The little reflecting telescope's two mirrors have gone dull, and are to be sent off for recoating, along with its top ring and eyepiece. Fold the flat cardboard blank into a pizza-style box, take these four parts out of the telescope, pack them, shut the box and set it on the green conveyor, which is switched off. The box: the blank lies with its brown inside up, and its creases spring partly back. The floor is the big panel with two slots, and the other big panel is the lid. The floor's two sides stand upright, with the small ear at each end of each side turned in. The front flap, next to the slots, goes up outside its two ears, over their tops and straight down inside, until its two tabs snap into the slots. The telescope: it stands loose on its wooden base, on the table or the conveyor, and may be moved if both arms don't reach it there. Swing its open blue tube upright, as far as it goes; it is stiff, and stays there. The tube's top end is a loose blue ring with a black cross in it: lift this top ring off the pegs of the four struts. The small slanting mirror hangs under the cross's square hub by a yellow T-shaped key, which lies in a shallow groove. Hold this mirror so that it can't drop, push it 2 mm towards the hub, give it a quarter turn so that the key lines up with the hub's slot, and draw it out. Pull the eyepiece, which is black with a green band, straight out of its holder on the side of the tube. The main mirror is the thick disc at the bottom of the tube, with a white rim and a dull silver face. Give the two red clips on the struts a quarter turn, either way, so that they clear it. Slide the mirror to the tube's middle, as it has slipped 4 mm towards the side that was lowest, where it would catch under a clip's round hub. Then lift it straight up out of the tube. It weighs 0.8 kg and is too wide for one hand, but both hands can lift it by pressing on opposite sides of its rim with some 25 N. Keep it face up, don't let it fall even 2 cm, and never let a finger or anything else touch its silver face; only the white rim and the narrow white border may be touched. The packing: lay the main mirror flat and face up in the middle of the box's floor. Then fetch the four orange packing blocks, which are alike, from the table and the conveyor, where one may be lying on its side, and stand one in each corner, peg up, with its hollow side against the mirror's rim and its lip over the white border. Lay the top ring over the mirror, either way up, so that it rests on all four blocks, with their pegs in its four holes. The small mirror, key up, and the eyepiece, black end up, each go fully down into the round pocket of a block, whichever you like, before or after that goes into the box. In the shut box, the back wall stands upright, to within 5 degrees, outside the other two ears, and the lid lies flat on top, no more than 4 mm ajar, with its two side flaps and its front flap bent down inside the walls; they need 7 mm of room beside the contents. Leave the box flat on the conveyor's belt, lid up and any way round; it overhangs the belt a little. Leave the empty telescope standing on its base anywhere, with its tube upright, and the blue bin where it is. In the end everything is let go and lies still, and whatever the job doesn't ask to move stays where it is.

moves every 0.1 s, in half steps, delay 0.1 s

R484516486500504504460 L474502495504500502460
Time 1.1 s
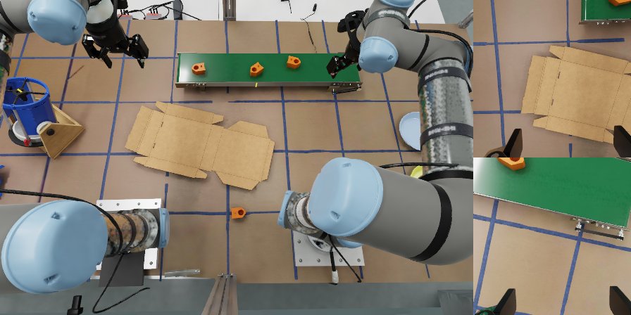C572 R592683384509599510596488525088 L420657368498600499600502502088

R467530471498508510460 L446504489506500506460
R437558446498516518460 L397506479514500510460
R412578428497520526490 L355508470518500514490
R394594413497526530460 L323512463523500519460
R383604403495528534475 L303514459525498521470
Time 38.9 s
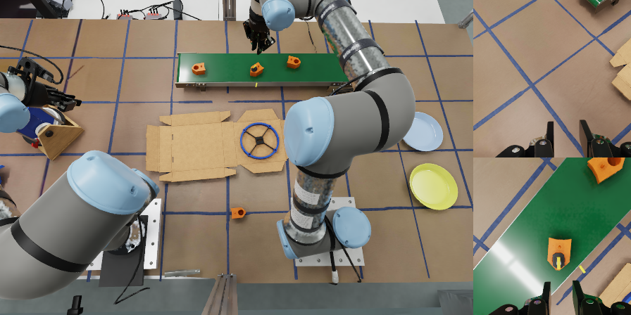C572 R519696419500600500569500427024 L358687359528588539581500441029

L241448467510500492500
L241450467508500494500
L239458469510498492500
L239466469512498490500
L245490475518498486500
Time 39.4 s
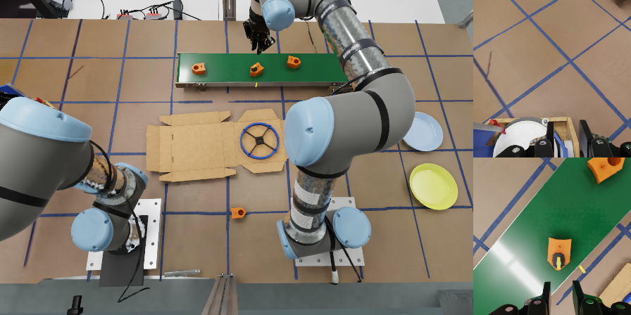C572 R519696419500600500569500427024 L319679355531585543581500441029

L250512479522498483500
L272540486527498481500
L294562492531498479500
L326586497529498479500
L354606500527498481500
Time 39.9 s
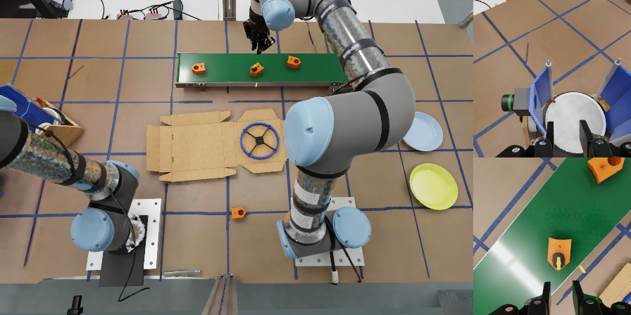C572 R519696419500600500569500427024 L282685352539574555582500442029

L392628503520500485500
L422644506516500488500
L454664507510500492500
L476680509506500496500
L492672510
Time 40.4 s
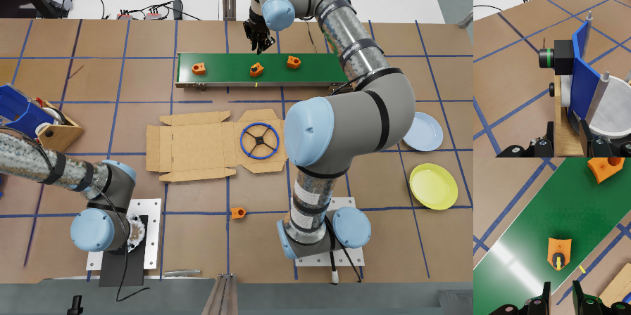C572 R519696419500600500569500427024 L271704353542568560582500442029

L502656508
L504612506
L506572506
L504540504
L504520504
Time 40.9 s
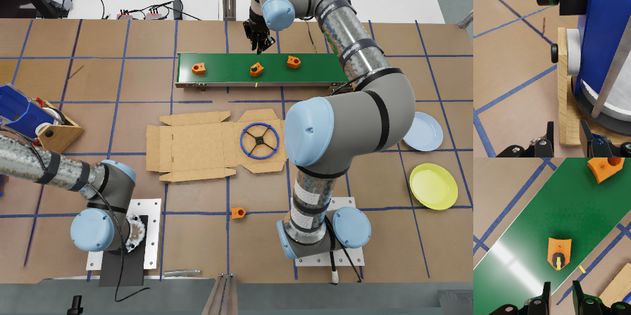C572 R519696419500600500569500427024 L270722354542567561582500442029

L504510502
L504506502
L502504502
hold
hold
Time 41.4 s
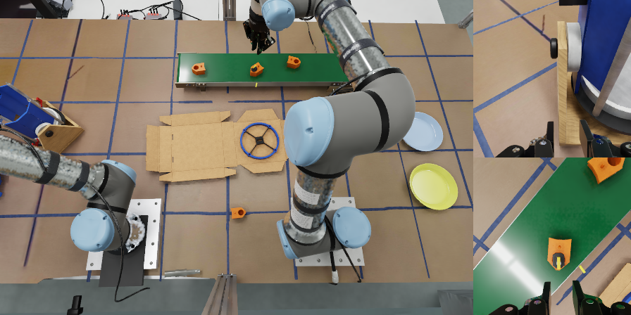C572 R519696419500600500569500427024 L271723354543567561582500442029

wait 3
L508510512
L517524524500502500500
L523536535
L529544541
L529544541
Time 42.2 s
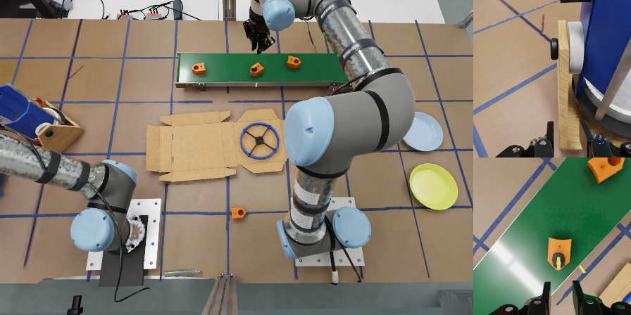C572 R519696419500600500569500427024 L273726357543567560581500442029

L529542539
L527540537
L525538535
L519528525
L514520516
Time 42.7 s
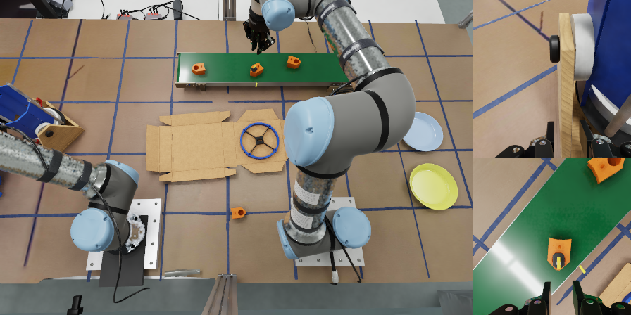C572 R519696419500600500569500427024 L277732363543567560581500442029

L508512508
L504506504
L502504502
hold
L500502500500502500472
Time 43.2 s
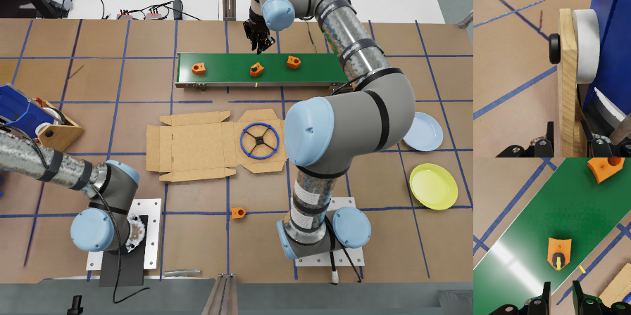C572 R519696419500600500569500427024 L278734364543567560581500442029

L500502500500502500472
L500500500500502500472
hold
L500498500500500500484
L500498500500500500489
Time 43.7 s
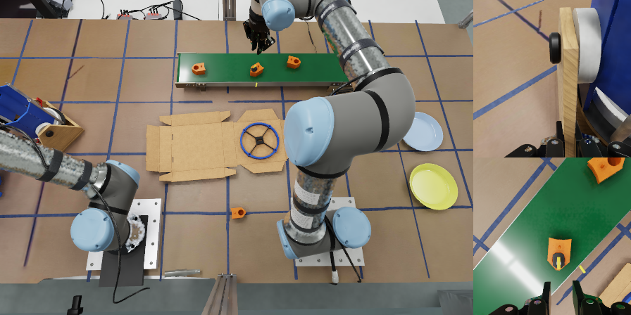C572 R519696419500600500569500427024 L278734364544567560581500441012

L500498500500500500489
L500498500500500500489
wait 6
L502500502
L504500506500504500490
L512500514500510500490
L517500520500514500490
L525502527500518500490
L531504531500522500490
L529504529500520500490
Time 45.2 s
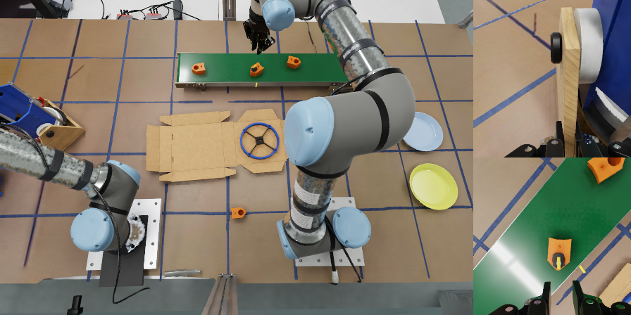C572 R519696419500600500569500427024 L280733367547567557577500436012

L533504529500522500490
L533504529500522500490
L531504525500520498490
L533504525500520498490
L537504525500522498490
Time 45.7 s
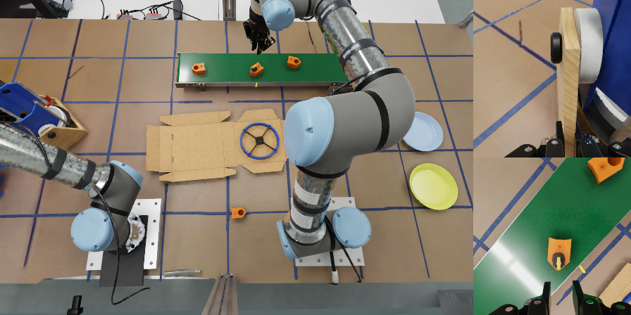C572 R519696419500600500569500427024 L285733371554567551569500427012

L533504523500520500490
L537504523500520500490
L539506521500520500490
L535506519500518500490
L538506517500520500490
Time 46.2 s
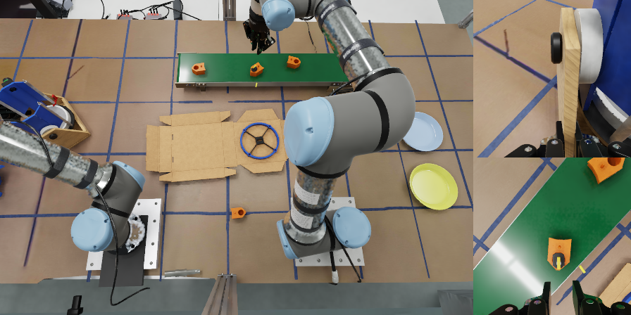C572 R519696419500600500569500427024 L290733374558567546562500421012

L540504517500520500490
L538504515500518498490
L540504515500520498490
L542504515500520498490
L540504513498518500490
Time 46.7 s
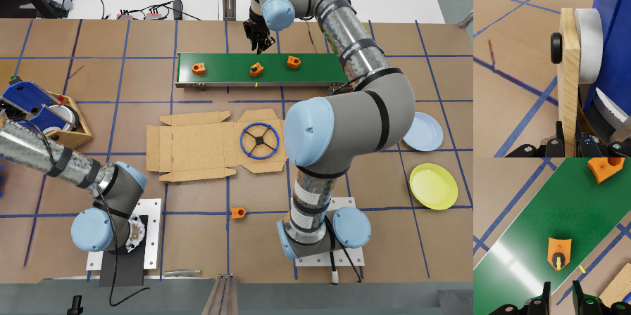C572 R519696419500600500569500427024 L295733377563567540553501415012

L542506511498518500490
L544506509498520500490
L540504509500518500490
L542504507500518500490
L544504505500518498490
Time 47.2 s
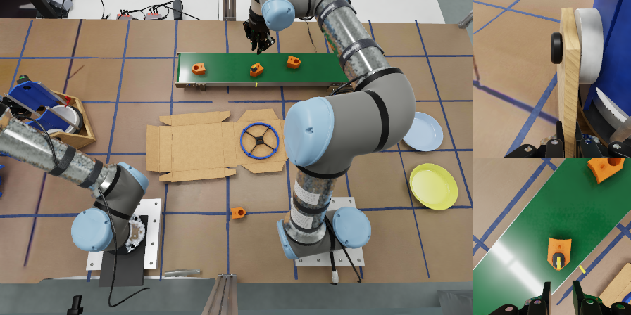C572 R519696419500600500569500427024 L302733379566567534545500411012

L540504505500518498490
L542504503500518498490
L544504501500518500490
L540504501500518500490
L544504499498518500490
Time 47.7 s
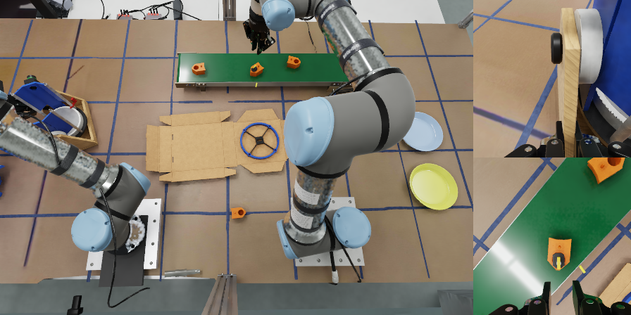C572 R519696419500600500569500427024 L308733379569567527537500407012

L546504497498518500490
L542502497498516500490
L544502495500516500490
L546502493500518500490
L542502491500516500490
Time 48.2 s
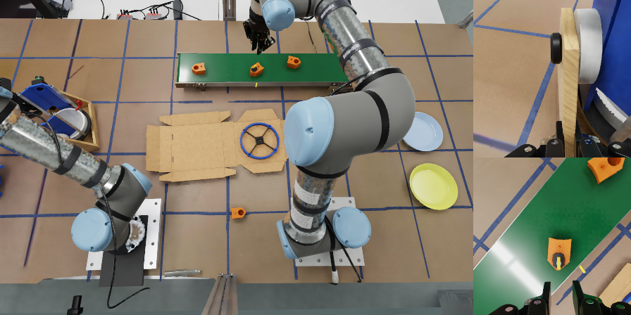C572 R519696419500600500569500427024 L315734379571567520527500404012

L544502489500518500490
L546502487500518498490
L542502487500516498490
L544502487500516498490
L544502485500516500490
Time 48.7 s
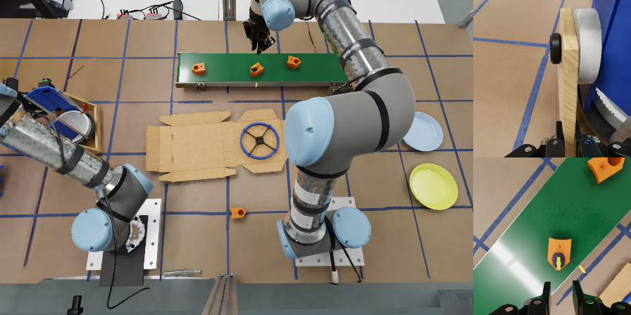C572 R519696419500600500569500427024 L320734378573567515520500402012

L542502485500516500490
L545502481498516500490
L545502479498516500490
L543502479498516500490
L543502477500516500490
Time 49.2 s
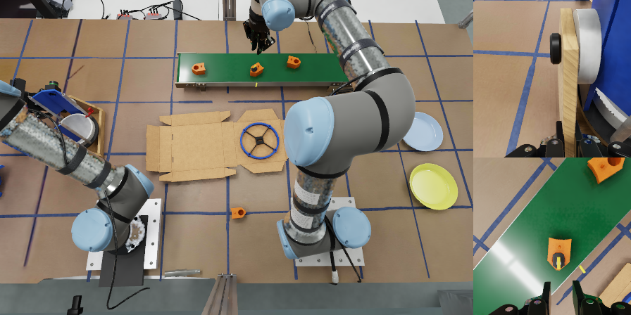C572 R519696419500600500569500427024 L327734375574567508511500401012

L543500475500516500490
L543500475500516500490
L541500473500516500490
L541502473500514500490
L537502473500514500490
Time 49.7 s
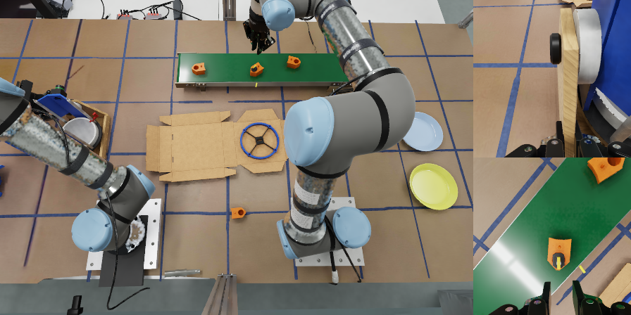C572 R519696419500600500569500427024 L333733372574567503503500400012

L533502475498512498490
L529502477500512500490
L527502479498510500490
L525502479500510500490
L523502481500508500490
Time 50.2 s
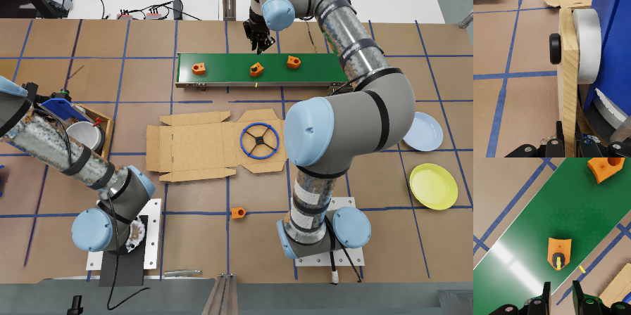C572 R519696419500600500569500427024 L337734369574567498497500400012

L520502483500508500490
L518502482500506500490
L514502486
L514502486498504500490
L512502488498504500490
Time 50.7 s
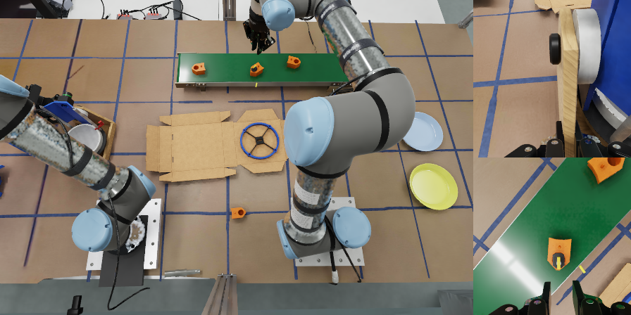C572 R519696419500600500569500427024 L340734366574567496494500400012

L512502488500504500490
L510502488500504498490
L510502488
L508502490500504500490
L508502490
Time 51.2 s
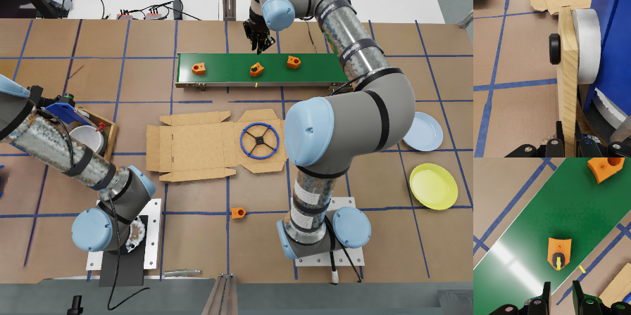C572 R519696419500600500569500427024 L341734365574567495492500400012

L508502490
L508502492500504500490
L508502492
L506502492
L506502492
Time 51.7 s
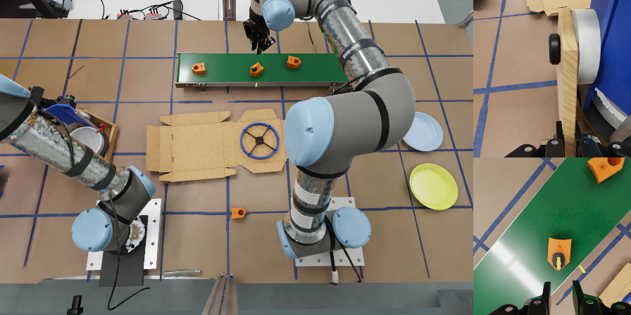C572 R519696419500600500569500427024 L342734364574567494491500400012

L506502492
L506502492498504500490
L506502492
L506502492
L506502492
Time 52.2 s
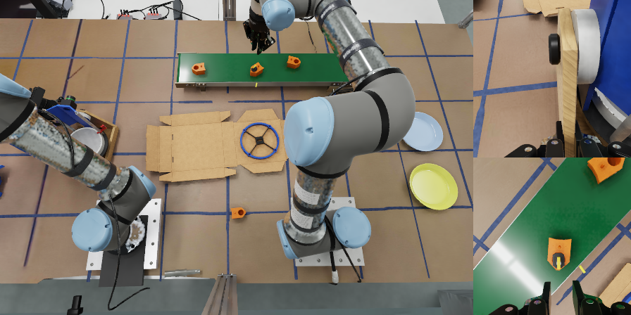C572 R519696419500600500569500427024 L343734363574567492490500401012

L506502494
L504502494
L504502496
L502502496
hold
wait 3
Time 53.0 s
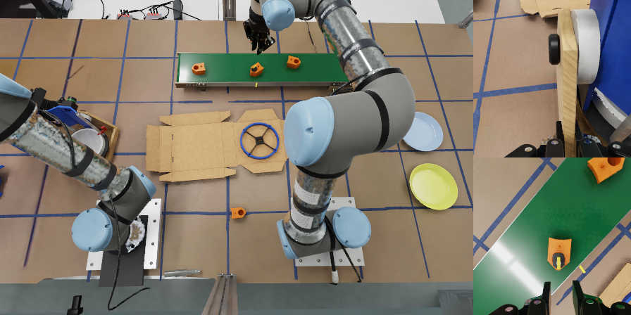C572 R519696419500600500569500427024 L344734363574567492489500401012

hold
L500500500500500500523
L500500500500500500523
L500500500500500500523
L500500500500500500523
L500500502500500500516
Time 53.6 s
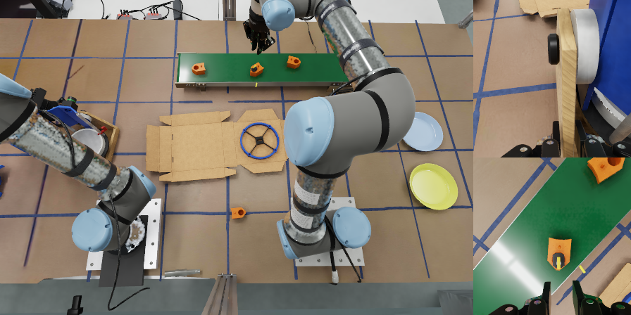C572 R519696419500600500569500427024 L344734362574567491489500401034

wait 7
L480482501
L462466503
L448446509494502502500
L438430514488506506500
L451416529467516519500
